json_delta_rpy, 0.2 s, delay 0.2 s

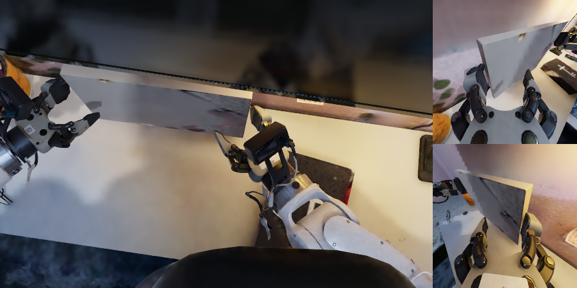R 405 15 242, 75 65 -13, 64 -76 -12, 74. L 425 296 242, 72 -67 -17, -66 -74 12, 75. Camera 196 32 1031, 21 2 -98, 8 -100 0

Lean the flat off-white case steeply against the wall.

{"right": {"position": {"x": 1.2, "y": 7.3, "z": -10.0}, "rotation": {"roll": 0.2, "pitch": 0.3, "yaw": -0.1}, "grip": 0.58}, "left": {"position": {"x": 0.7, "y": 6.6, "z": -10.6}, "rotation": {"roll": 0.1, "pitch": -0.1, "yaw": 0.1}, "grip": 0.58}}
